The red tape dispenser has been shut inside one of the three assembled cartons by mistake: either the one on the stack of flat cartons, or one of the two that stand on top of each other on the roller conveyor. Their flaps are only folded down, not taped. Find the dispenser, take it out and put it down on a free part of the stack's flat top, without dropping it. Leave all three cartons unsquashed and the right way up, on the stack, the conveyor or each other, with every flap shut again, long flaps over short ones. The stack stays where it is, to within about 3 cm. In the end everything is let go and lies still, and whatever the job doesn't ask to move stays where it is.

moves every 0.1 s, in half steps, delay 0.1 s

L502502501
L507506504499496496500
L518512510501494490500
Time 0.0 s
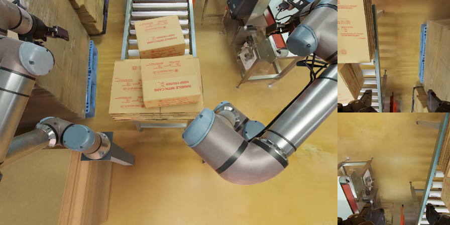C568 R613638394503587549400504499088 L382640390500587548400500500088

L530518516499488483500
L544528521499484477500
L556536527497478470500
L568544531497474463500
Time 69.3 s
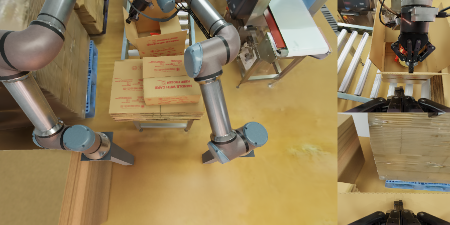C568 R438685465436576490483499599001 L417655473548587510517502401000

R502444501
R513418500
R518398502
R516412501
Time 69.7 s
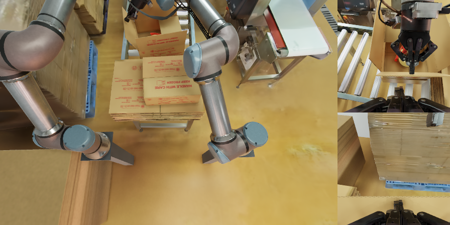C568 R437680465436576490483499599001 L417655473548587510517502401000

R514434503
R508458501
R504476501
R502484501
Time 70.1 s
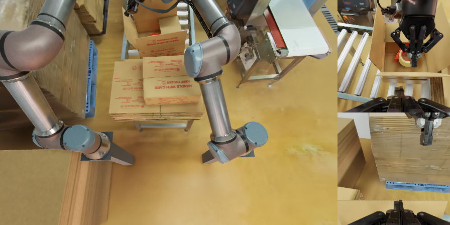C568 R439673465436576490483499599001 L417655473548587510517502401000

R502488501
R502490501
R502494501
hold
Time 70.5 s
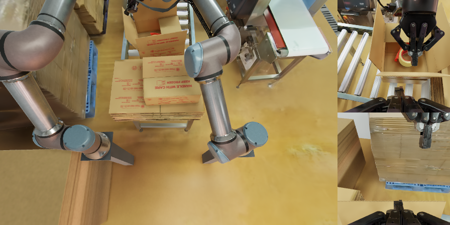C568 R439671465436576490483499599001 L417655473548587510517502401000

hold
hold
hold
R500504500
R500504500
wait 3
R510498501
R539492504
R584482507501500498500
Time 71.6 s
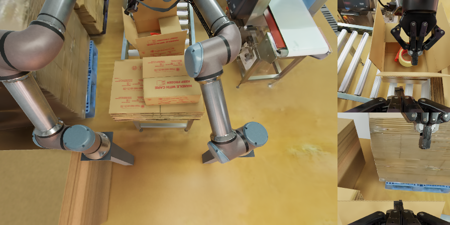C568 R439671466436576490483499599001 L417655473548587510517502401000

R636470503
R689462496
R732460480
R763460457
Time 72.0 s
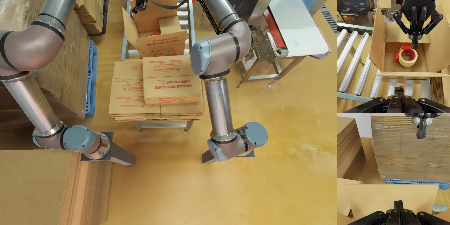C568 R454668466437577490483499599001 L417655473548587510517502401000

R710470458
R718474435
R719482413497500501500
R730490387
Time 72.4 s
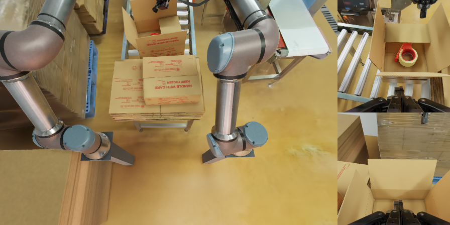C568 R482664462437577490483499599001 L417655473548587510517502401000

R680494404
R671502391499500504500
R655508383500500506500
R642514379500500506500
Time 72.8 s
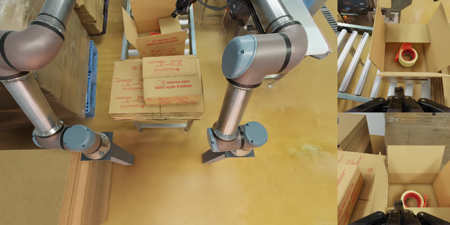C568 R506663450436576490483499599001 L417655473548587510517502401000

R623516385500500506500
R590516408
R557512437
R532508462
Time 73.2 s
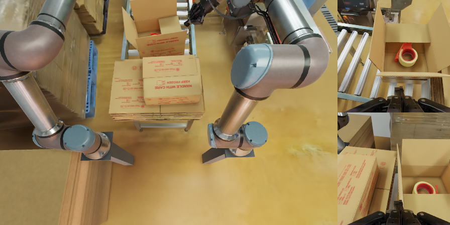C568 R521665436434575490483499599001 L417655473548587510517502401000

R517504480
R508500490
R504500495
hold
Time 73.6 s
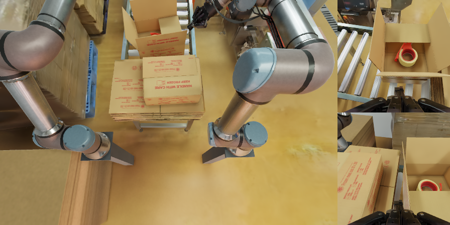C568 R524665433434574490483499599001 L417655473548587510517502401000

hold
R497498503
R497498503
R497498503 L515512501497498503500
R497500503 L548542501491496509500
L599586501482492522500
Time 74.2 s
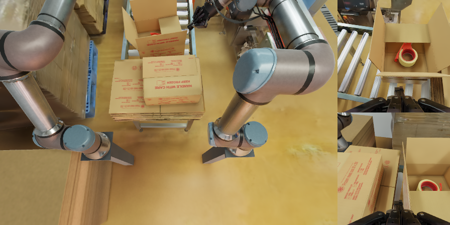C568 R524665432434574490483499599001 L418655473548587510517502401000

L652636498475486536500
L702674489473480548500
L669644487480484542500
L687656476484480547500
